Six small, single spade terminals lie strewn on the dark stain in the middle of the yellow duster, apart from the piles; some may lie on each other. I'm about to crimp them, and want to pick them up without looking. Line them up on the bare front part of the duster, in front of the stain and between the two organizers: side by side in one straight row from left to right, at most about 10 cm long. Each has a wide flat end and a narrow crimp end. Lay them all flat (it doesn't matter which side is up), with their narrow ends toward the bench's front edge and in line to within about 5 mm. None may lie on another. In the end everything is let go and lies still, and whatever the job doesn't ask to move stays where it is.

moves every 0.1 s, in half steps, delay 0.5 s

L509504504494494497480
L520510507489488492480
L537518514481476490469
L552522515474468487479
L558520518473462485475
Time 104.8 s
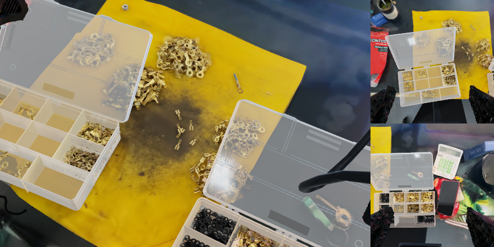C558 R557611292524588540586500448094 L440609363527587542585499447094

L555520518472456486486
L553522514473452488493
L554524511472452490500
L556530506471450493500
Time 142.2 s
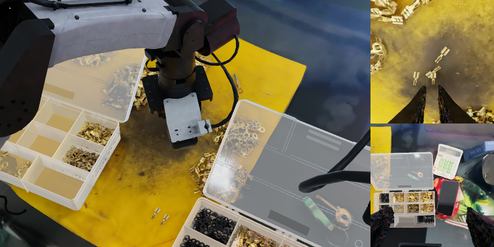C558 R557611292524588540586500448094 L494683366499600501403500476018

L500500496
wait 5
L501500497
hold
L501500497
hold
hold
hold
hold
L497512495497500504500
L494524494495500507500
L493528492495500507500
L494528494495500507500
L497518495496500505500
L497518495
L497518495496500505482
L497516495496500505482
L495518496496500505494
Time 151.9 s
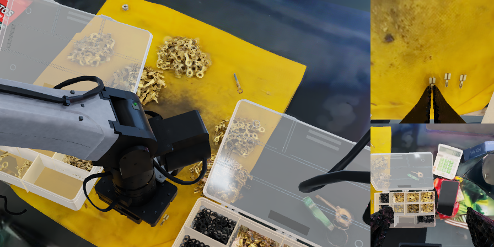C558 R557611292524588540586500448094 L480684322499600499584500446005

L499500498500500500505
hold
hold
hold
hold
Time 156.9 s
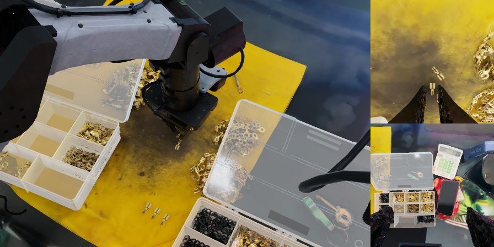C558 R557611292524588540586500448094 L495685360498600498582501442018

L495518496497500504488
L495518496498500505495
L494516497498500505500
L494516497498500505500
L495516496
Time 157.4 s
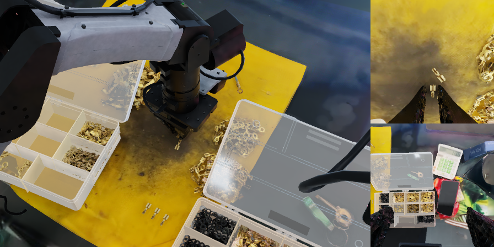C558 R557611292524588540586500448094 L496685360498600498582500442012

L500494500502500499507
L505470504504500495500
L503458501
L501444502502500499500
L501446502
L501448502
L500456500
L500460500
L501460502
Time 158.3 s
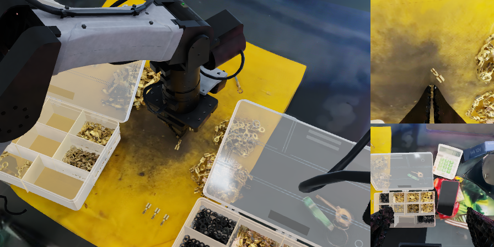C558 R557611292524588540586500448094 L496684360498600498582500442006

L503460501
L504462503
L503468501
L503472501
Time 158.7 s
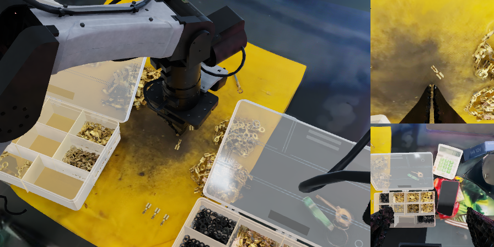C558 R557611292524588540586500448094 L496683360497600497582500442006

L504476503504500495500
L505480502504500495500
L505490502
hold
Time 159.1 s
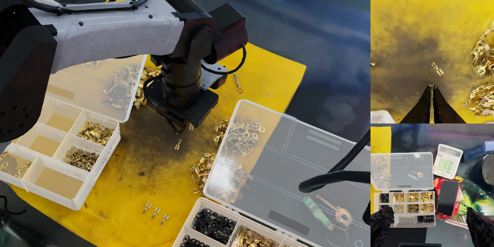C558 R557611292524588540586500448094 L495681360497600497582501442006

L501504502
L501504502
L501504502
L501504502
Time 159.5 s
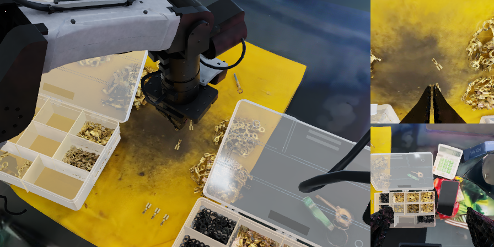C558 R557611292524588540586500448094 L496678360499600498582500442006

L501504502
L501504502
L501504502
L501504502
L501504502
L490478482
L480454463
L465456440500496500500
L454466416
L452488412497496504500
L457504417497496504500
L461510421
L465510428
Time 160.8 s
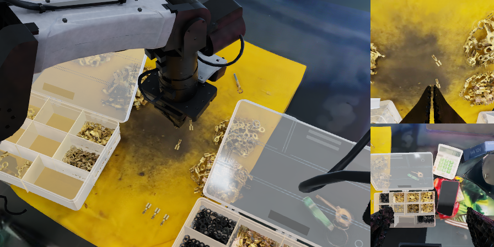C558 R557611292524588540586500448094 L494673358501600500582499443006

L467506427502494499500
L467504427502494499500
L472506440502494499500
L477522453502494499500
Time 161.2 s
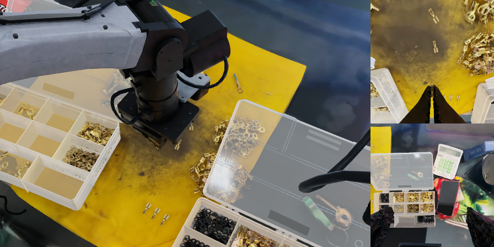C558 R557611292524588540586500448094 L486671344498600498582500443006

L482538467502492499500
L486538478
L493538488
L503536496
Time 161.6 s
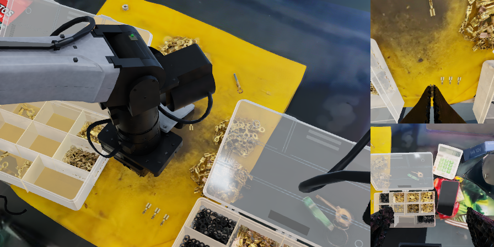C558 R557611292524588540586500448094 L480671332498600498582500443006

L501540497
L498538496
L498538496
L495538496
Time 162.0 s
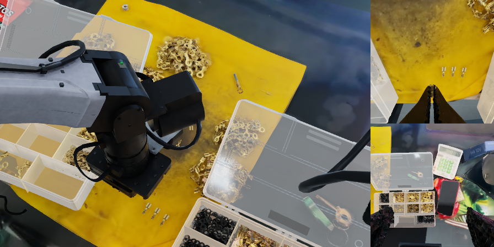C558 R557611292524588540586500448094 L478675328498600498584500446006

L493540495
L490542494498500508500
L489542492498500508500
L487544493498500508500
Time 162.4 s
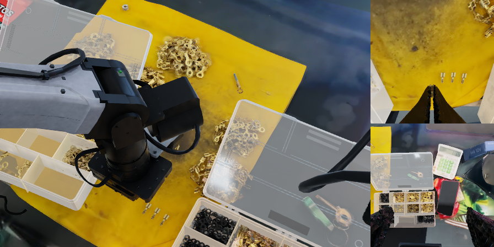C558 R557611292524588540586500448094 L479678328501600500584498446006

L486540492498500508500
L487536493498500508500
L487532493498500508500
L486532492497500511500
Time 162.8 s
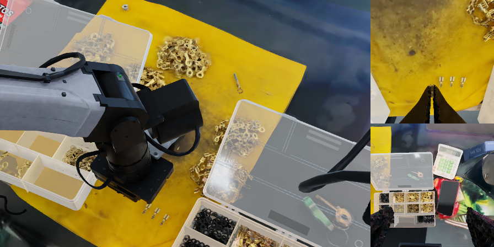C558 R557611292524588540586500448094 L480679329503600500584498446006

L485532490497500511500
L484530491497500511500
L486524492498500508500
L492512498
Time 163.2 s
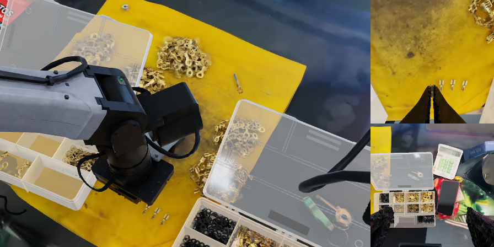C558 R557611292524588540586500448094 L480680329504600500584497446006

L498504501
hold
hold
hold
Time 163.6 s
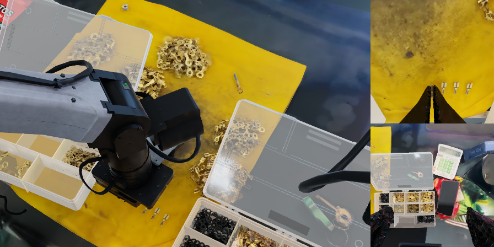C558 R557611292524588540586500448094 L478684328500600499585499447006

hold
L500500500500500500514
L499500498500500500506
hold
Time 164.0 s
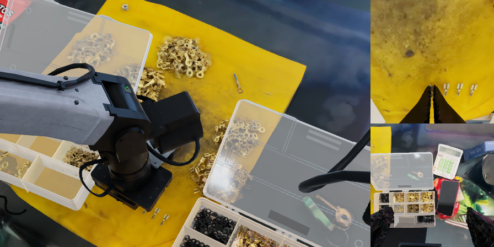C558 R557611292524588540586500448094 L478684328499600499585500447006

hold
hold
hold
hold
L505486502502500495500
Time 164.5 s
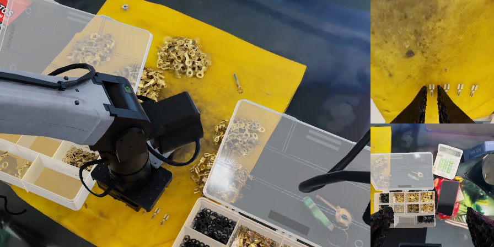C558 R557611292524588540586500448094 L478684328499600499585500447012

L510472506505500488500
L506458503502500495500
L500444500500500500500
L500448500499540503520
L503452501500582500520
L500464500499616498511
L500468500501636497500
L504468503500644496500
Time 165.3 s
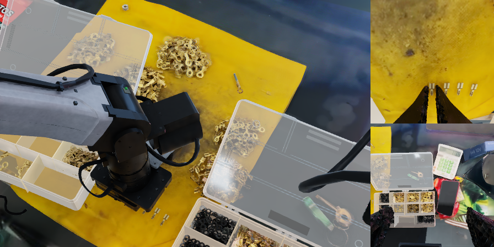C558 R557611292524588540586500448094 L478683327499600499585500447012

L505468502500650496500
L508468532502622483500
L512468560502594470500
L526468581499566464500
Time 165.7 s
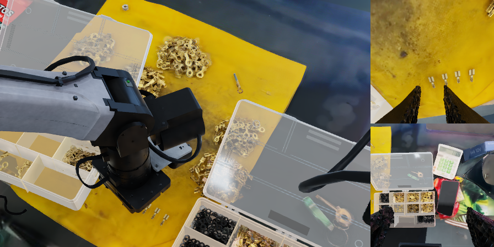C558 R557611292524588540586500448094 L477681327497600498556500417031

L541470592498550460500
L558470585496544459500
L561474562494536464500
L571480555492534465500
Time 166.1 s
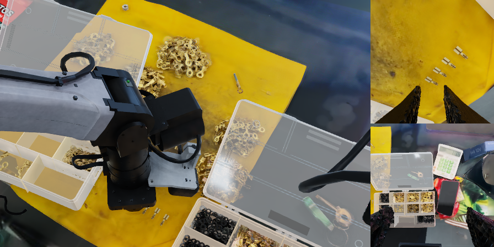C558 R557611292524588540586500448094 L476681332499600499496499400031

L577482544491534466500
L581482544488532466500
L571480538489526467500
L561484528488526466500
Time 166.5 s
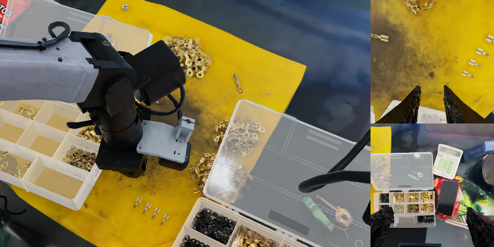C558 R557611292524588540586500448094 L479679344510599499482500402031

L553488521487528464500
L551490518485528465500
L545488516489522467500
L538488511492516473500
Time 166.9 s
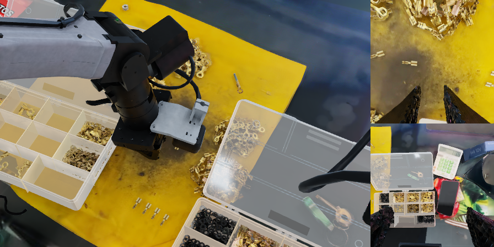C558 R557611292524588540586500448094 L488680351519598493469499405031

L532488508495512478500
L527494508495508482500
L523498508496506484500
L521500509496504484500
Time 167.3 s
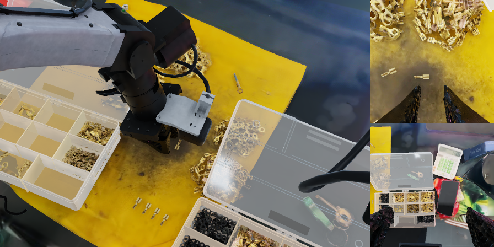C558 R557611292524588540586500448094 L491682353526595486460497409031

L520496507496502484500
L515498503494502485500
L512498500493502488500
L510498497492502489500
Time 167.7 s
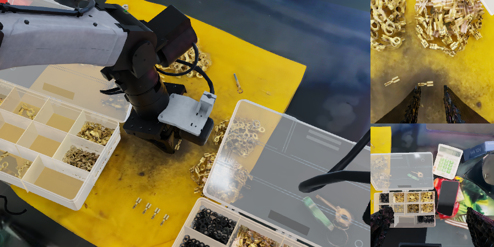C558 R557611292524588540586500448094 L493683353528595484456498410031

L508498498490502490500
L508498498490502490500
L508498498490502490500
L508494498492502490500
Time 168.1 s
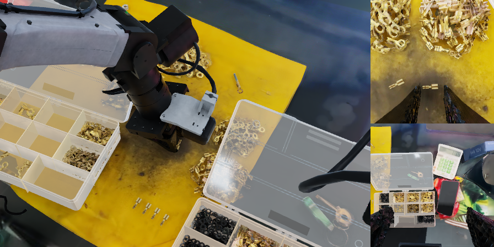C558 R557611292524588540586500448094 L494683354530594486456501410031

L508492498496502493500
L508494498499502494500
L507496501
L504496503
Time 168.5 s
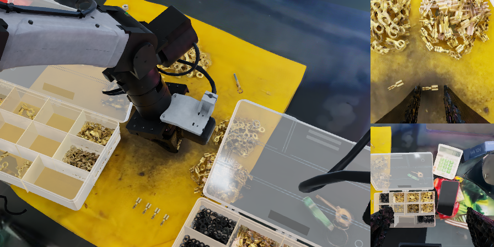C558 R557611292524588540586500448094 L494684354531594484456499410031

hold
hold
hold
L497508499499500503500
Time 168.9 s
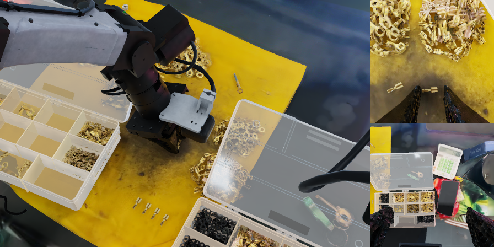C558 R557611292524588540586500448094 L495684354534592481455499411031

L495518498497500506500
L494522497497500506500
L494524497495500507500
L496520497497500506500
L496518497
L496518497498500505484
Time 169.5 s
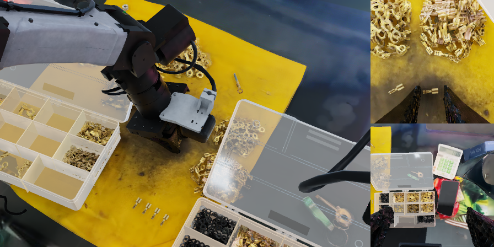C558 R557611292524588540586500448094 L495684354535592481455498411031

L495518498498500505484
L494518497497500506491
L492518493495500507500
L492518493495500507500
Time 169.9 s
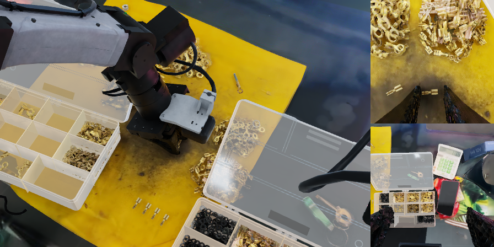C558 R557611292524588540586500448094 L495684353534592480455498411031

L490518494498500508500
L495494498502500504506
L497472504506500499500
L496458502
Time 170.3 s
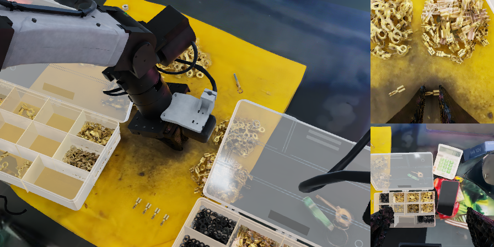C558 R557611292524588540586500448094 L496684354535592481455499411020

L496446500504500503500
L496446500
L496450502
L499456503506500499500
L500460504508500498500
L501458506509500495500
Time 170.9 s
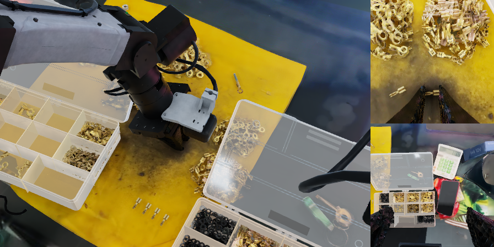C558 R557611292524588540586500448094 L496684354535592480455497411020

L504458507509500495500
L505460509509500495500
L505464509509500495500
L504478507505500497500
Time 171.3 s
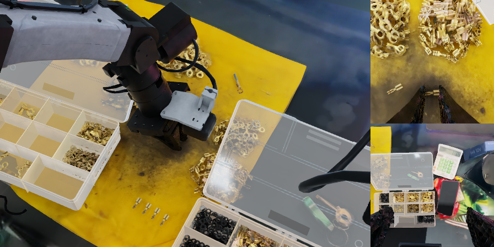C558 R557611292524588540586500448094 L495683353533592478455495411020

L501494502
L499504498
L499506498
L500506500
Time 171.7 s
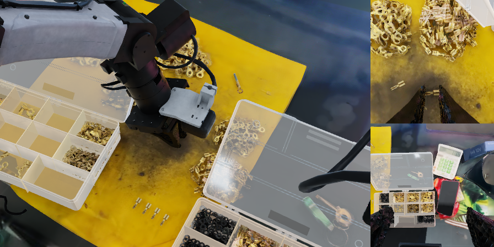C558 R557611292524588540586500448094 L495679354535592481455498411020

L500506500
L500506500
L500506500
L500506500
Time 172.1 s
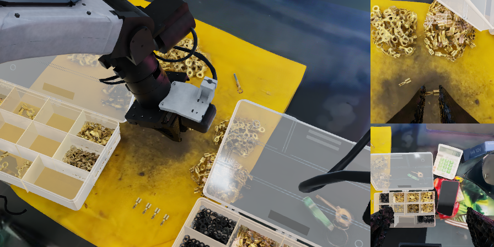C558 R557611292524588540586500448094 L495677354535592482455499411020

L500506500
L500504500
L482480480504488511500
L464456460510478522500
L444458439511470528500
L431466424509470529500
L422490424507468530500
L432508446503472526500
L433510448504470528500
L433506445504468528500
L432504439506468528500
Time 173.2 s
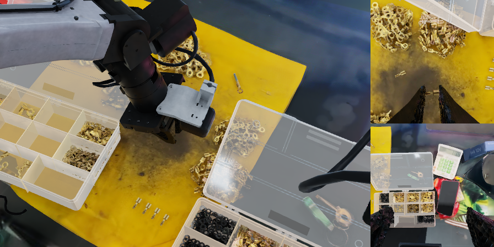C558 R557611292524588540586500448094 L491671348529595490463502407020

L437518443507464533500
L443532458506460536500
L454534475504466532500
L464526488501428522500
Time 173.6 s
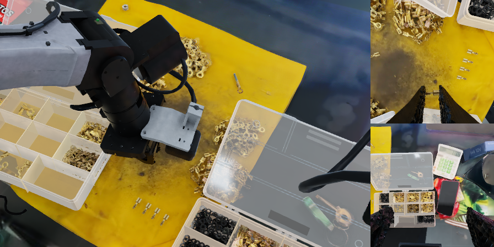C558 R557611292524588540586500448094 L482671339517598495474500404020

L469522494498392517500
L474522494496360514500
L475522491495346512500
L475522491495338512500
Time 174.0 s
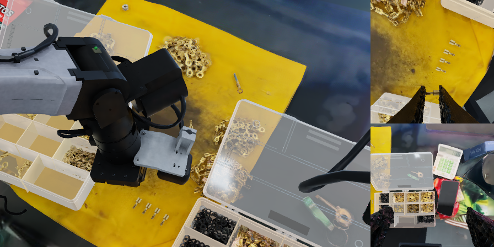C558 R557611292524588540586500448094 L477672331506600499487500401020

L476522490493334513500
L477520492495332512500
L477520492495330512500
L477520492494330510500
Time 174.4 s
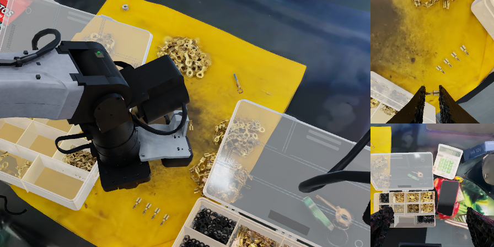C558 R557611292524588540586500448094 L476672332505600500540498408020

L478520494494330510500
L478520494494330510500
L477520492494330510500
L477534492495362512500
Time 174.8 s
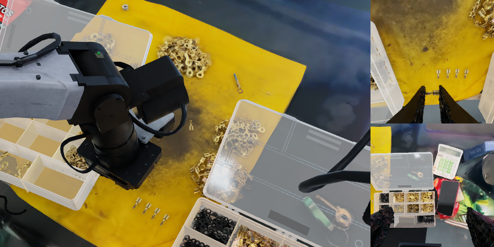C558 R557611292524588540586500448094 L476673331505600499596495473020

L477546492497398511500
L480554493497430511500
L485548497500454509500
L490542499501470506500
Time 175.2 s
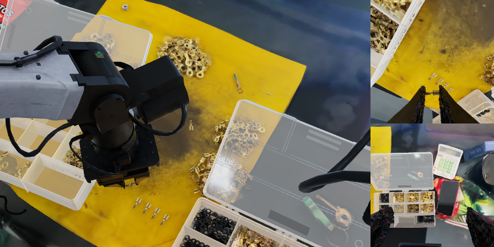C558 R557611292524588540586500448094 L476673331505600500591496541020

L491538500503482505500
L490540499501490506500
L488538500501494506500
L487538498502496508500
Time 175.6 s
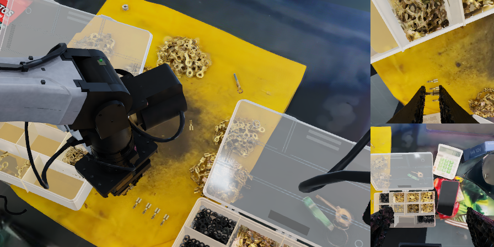C558 R557611292524588540586500448094 L475677330502600498566500575020

L487536498502496508500
L487532498502496508500
L485528497502496508500
L485524497502496508500
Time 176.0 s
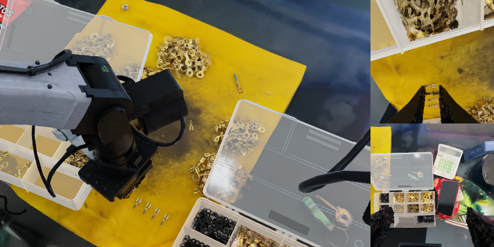C558 R557611292524588540586500448094 L475679331503600499563499578020

L484524495502496508500
L484522495500498509500
L482522496500498509500
L485518497502498508500
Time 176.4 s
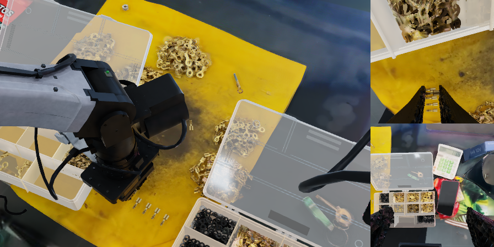C558 R557611292524588540586500448094 L476681331503600499562499578020

L490512499
L496504502
hold
hold
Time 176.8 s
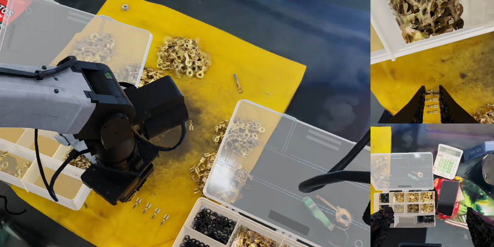C558 R557611292524588540586500448094 L474683330501600498562500579020

hold
hold
L500500500499500498514
L500500500499500498513
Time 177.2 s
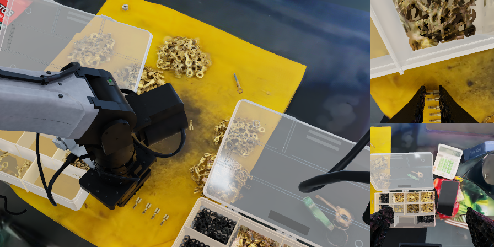C558 R557611292524588540586500448094 L474684330500600500561500579020

L500500500497500499508
hold
hold
hold
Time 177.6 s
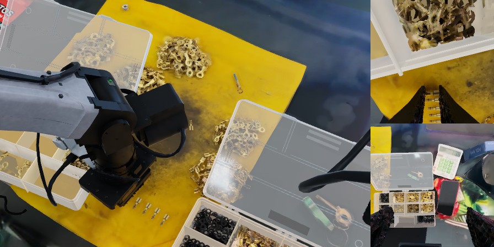C558 R557611292524588540586500448094 L474684330500600500561500579024

L504486500502500495500
L510472501503500489500
L504458500502500495500
L500446496498500501500
L498448496498544501500
L502456499497588499500
L499466498499624498500
L501470497499642498500
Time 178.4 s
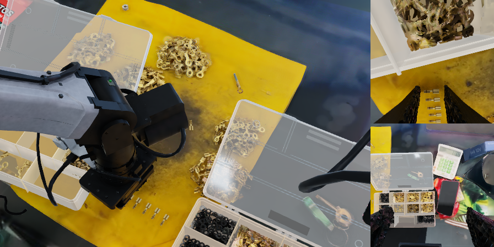C558 R557611292524588540586500448094 L474683330500600500561500579032

L504470500500652496500
L507470501499656494500
L508470502499658494500
L508470502499660494500
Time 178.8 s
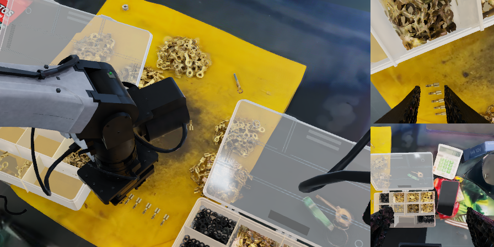C558 R557611292524588540586500448094 L473681330498600499581503558032

L522470520499634494500
L535470535501608493500
L554472557501582493500
L556482569500568496500
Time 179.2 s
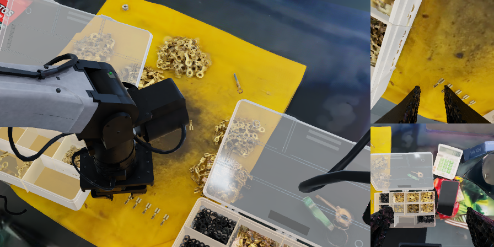C558 R557611292524588540586500448094 L472681330496600498599504491032

L545488562497552499500
L544486560497548499500
L545486562498548501500
L542486557497544499500
